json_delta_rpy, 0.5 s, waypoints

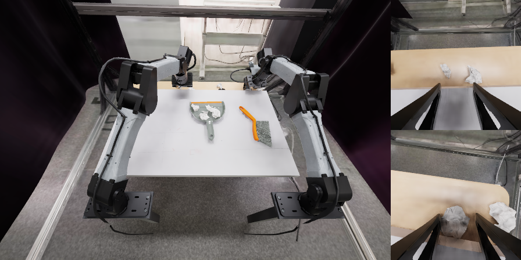R 630 -260 -5, 44 9 -89, 17 -98 -1, 62. L 603 128 34, 57 -1 -82, -2 -100 -1, 58. Camera -83 65 553, 58 -1 -81, 0 -100 1

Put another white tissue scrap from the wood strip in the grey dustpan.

{"right": {"position": {"x": 5.4, "y": 30.6, "z": 2.5}, "rotation": {"roll": 3.3, "pitch": -2.0, "yaw": 4.2}, "grip": 0.71}, "left": {"position": {"x": 12.3, "y": 21.9, "z": 8.5}, "rotation": {"roll": -0.3, "pitch": -3.2, "yaw": 7.4}, "grip": 0.58}}
